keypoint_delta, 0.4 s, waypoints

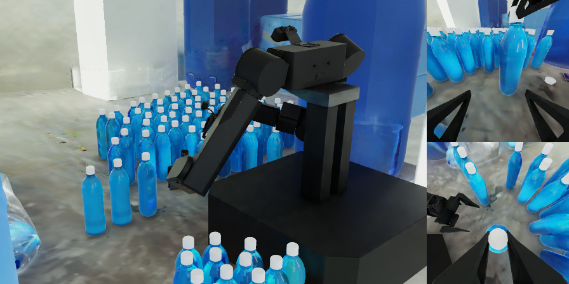R -37 653 1875, -71 69 -10, -12 2 99, 29. L -95 772 1762, 16 20 97, 99 -2 -16, 99. Camera 954, 0 34 94, 100 0 0

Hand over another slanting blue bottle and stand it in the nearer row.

R481483489493494518497492459 L496493512514503490508498505
